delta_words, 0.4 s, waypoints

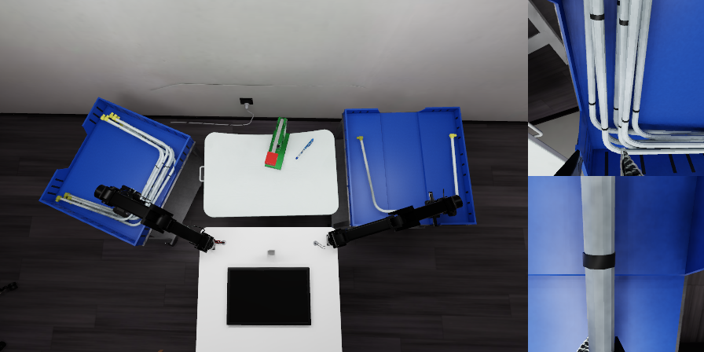R 822 1688 152, 12 99 -2, 3 -3 -100, 13. L -647 1528 227, 10 95 29, -90 -4 43, 25. Camera 1712, -2 98 20, 100 2 0

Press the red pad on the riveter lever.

R left 5 up 60 near 21 tipaway 1 close 13 L right 11 down 3 near 6 tipnear 3 ccw 1 tipright 2 open 1
